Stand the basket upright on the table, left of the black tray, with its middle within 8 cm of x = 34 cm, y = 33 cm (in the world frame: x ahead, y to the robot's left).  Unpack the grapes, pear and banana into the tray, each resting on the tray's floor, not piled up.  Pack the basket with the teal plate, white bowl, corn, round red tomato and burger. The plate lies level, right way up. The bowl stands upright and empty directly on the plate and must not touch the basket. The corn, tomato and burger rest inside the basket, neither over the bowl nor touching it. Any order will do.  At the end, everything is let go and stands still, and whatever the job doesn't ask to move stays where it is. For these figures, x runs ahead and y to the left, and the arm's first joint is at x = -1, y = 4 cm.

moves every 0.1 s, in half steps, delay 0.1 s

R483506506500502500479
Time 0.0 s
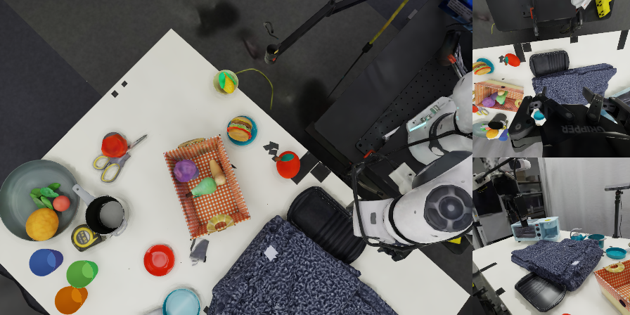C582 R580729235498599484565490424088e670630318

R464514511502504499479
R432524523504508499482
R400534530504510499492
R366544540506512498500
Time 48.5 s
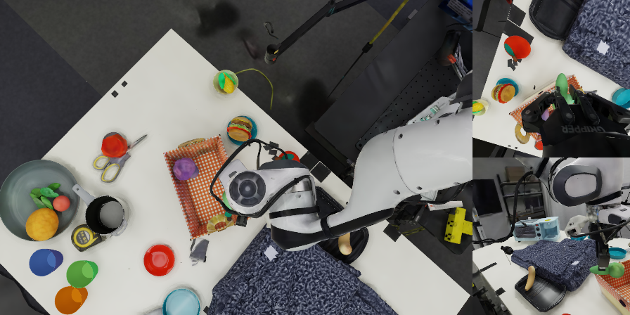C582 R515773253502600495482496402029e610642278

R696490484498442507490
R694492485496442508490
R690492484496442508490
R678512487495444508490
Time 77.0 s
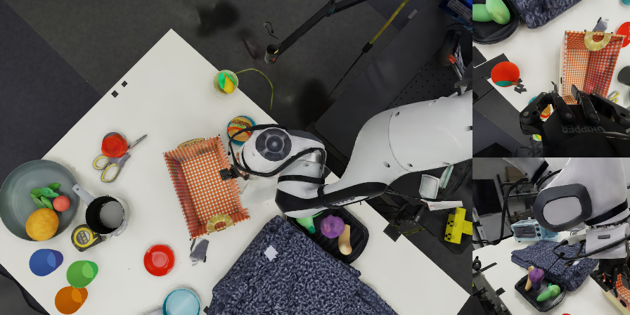C582 R506777274480598493408479467040e609641282

R476548492
R478538493498498505500
R480532492498498505500
R482530492498498505500
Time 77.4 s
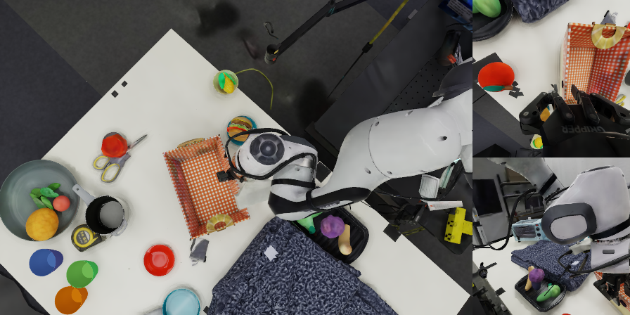C582 R504785273480598494408479467040e603647280

R484530491498496505500
R491522493498496505500
R498512494498498505500
R501504496498498505460
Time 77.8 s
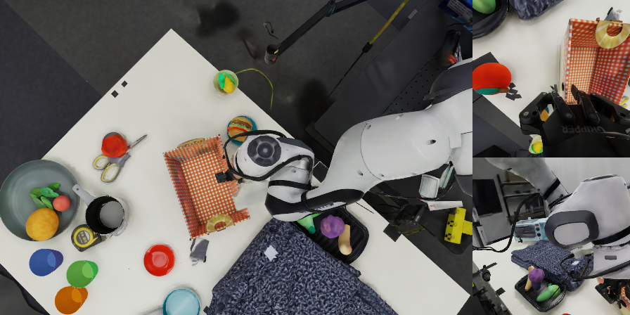C582 R503789273481598494408480467040e601649279

R499500496498498505460
R499500496498498505463
R501500496498498505472
R501500496498498505482
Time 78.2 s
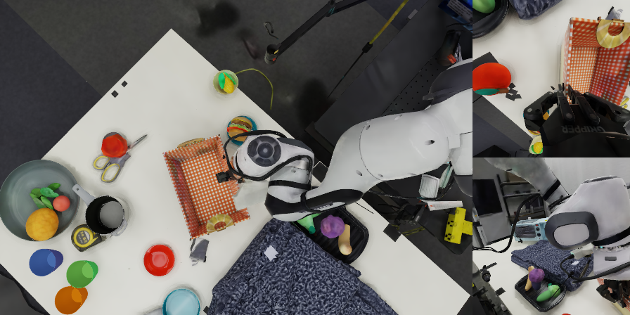C582 R503789273481598494408480467018e600649279

R501500496498498505491
R501500496498498505494
R501500496498498505494
R501500496498498505494
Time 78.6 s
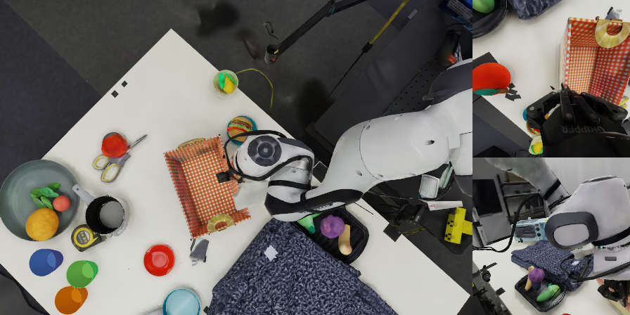C582 R502789273480598493408479467006e600649279

hold
hold
hold
hold
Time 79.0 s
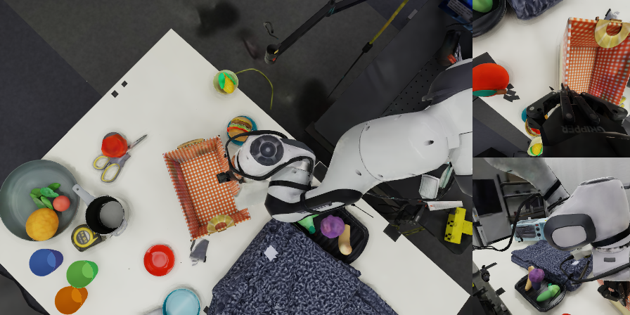C582 R502789272478597492409477467006e600649279

hold
R504500501
R504500501
R504500501
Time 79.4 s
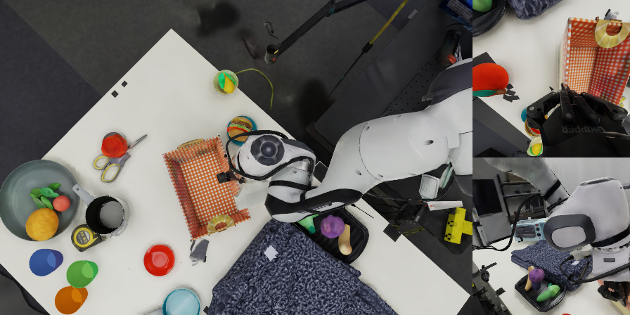C582 R502789272478597492409477467006e600649280

R504500501
R504500501
R504500501
R504500501
R504500501
R504500501
R504500501
R504500501
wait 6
R500478500
R500456500
R499420498
R497386499
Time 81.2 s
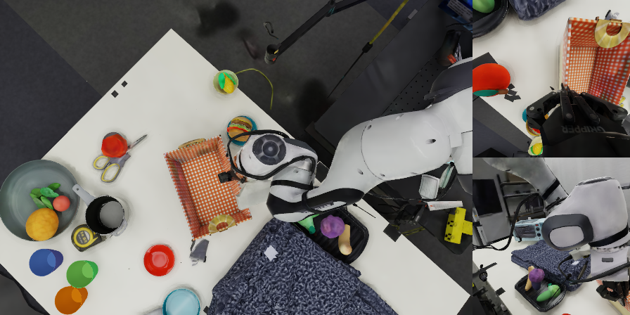C582 R503789273478597492409476467006e601648280

R499356498504490499494
R505338496506484498494
R529344481512462498494
R552356468518446498494
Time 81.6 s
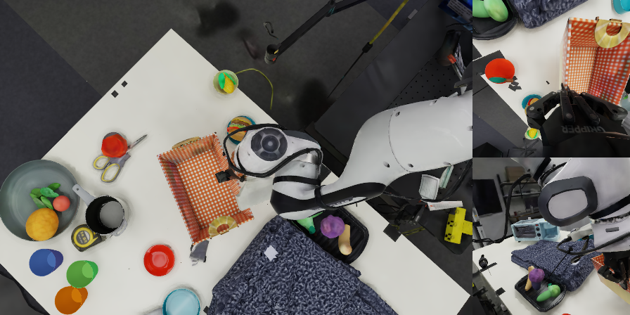C582 R502771272479597492411477459006e611640283

R582382449522432496494
R600404436524422496494
R611424430522418496494
R615436429522416496494
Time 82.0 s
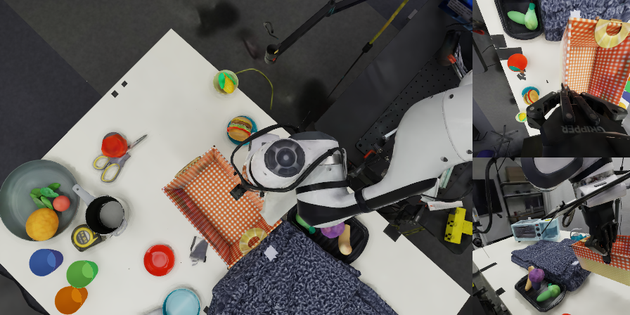C582 R513755263483598494430484430006e624633287

R616446428520416497494
R616450428520416497494
R616454426519416495494
R614458427518414496494
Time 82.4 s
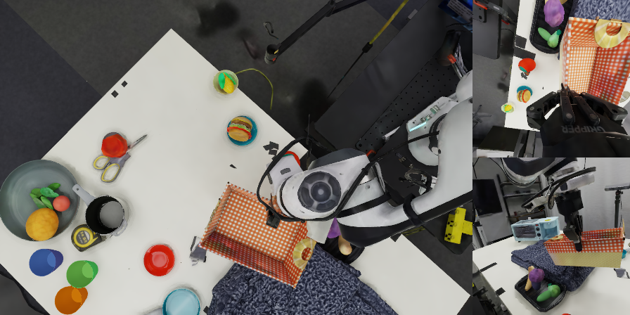C582 R529750252488599497461492408006e634629291

R611462426517414494494
R609464426515414495494
R607470425515416495494
R605472426513416495494
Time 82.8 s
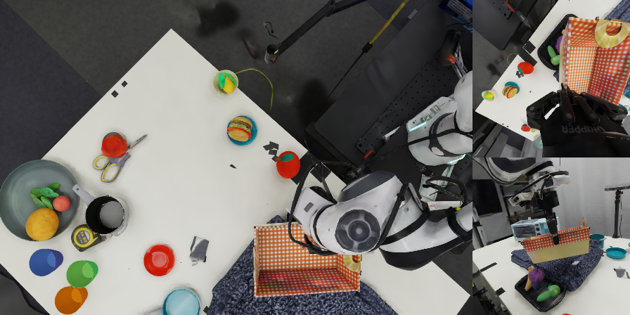C582 R550746238494600500509501400006e643627294

R604478424513414495494
R602482425512414493494
R602486423510414492494
R599490421510416492494
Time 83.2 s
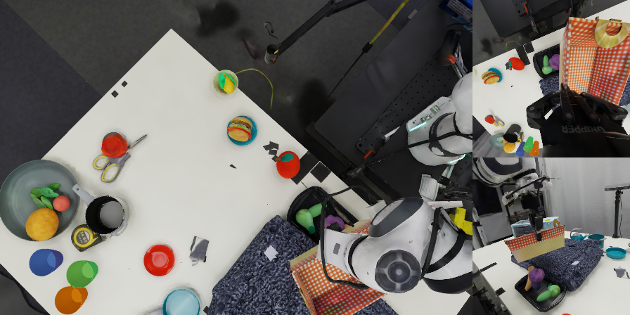C582 R566746227498600503547504412006e648626296

R600496419507416491494
R602500416506416487494
R602506412503416486494
R601514408503418484494
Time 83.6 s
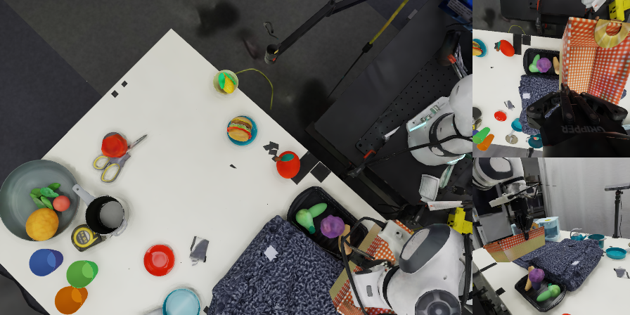C582 R584747216501600507581504441006e649626295

R599522404503418484494
R597526403505418483494
R595530398502418482494
R593532394501418480494
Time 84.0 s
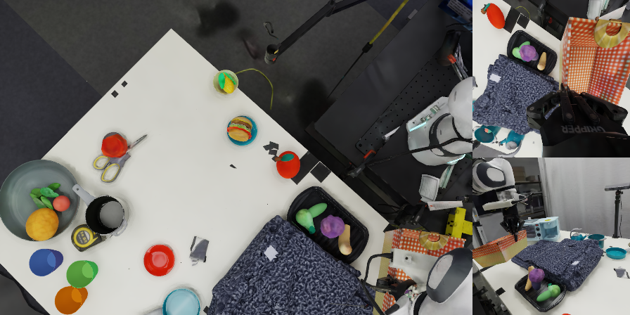C582 R604751204505599510599496486006e649627289

R591538393501418480494
R588546391501418478494
R585560393499418479494
R581572394498418477494
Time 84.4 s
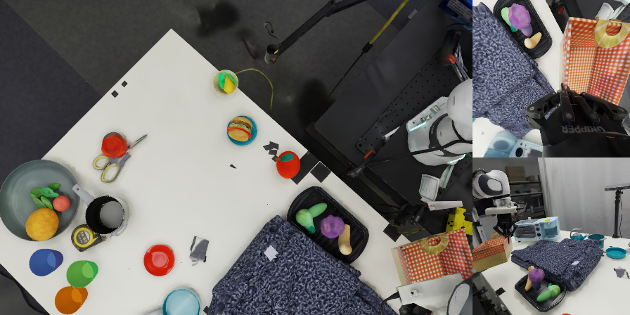C582 R620758192510599513595486529006e647629279

R562592407496420478494
R546610415494422479494
R520610431493446486494
R503602444495470491494
